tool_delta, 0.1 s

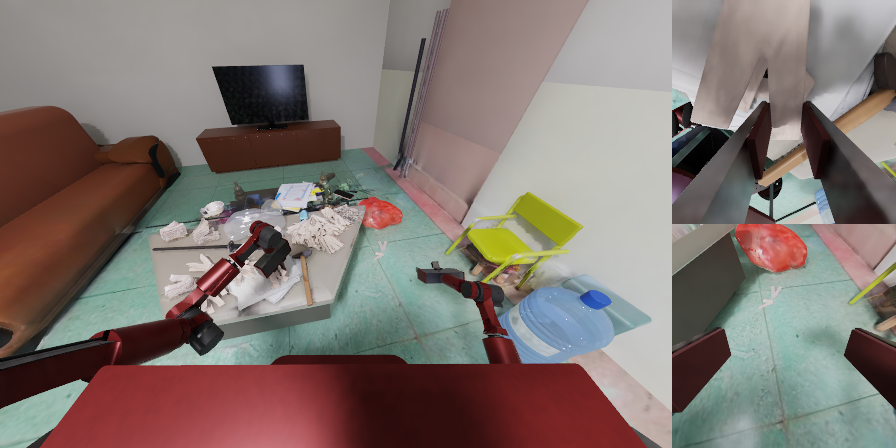R 433 769 537, 1 67 74, 100 -1 0, 91. L -263 732 512, 6 100 8, 49 -10 87, 23. Base. Camera 809, -1 66 75, 100 1 0

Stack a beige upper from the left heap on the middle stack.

R500500500 L500503505499500500494 B500500500
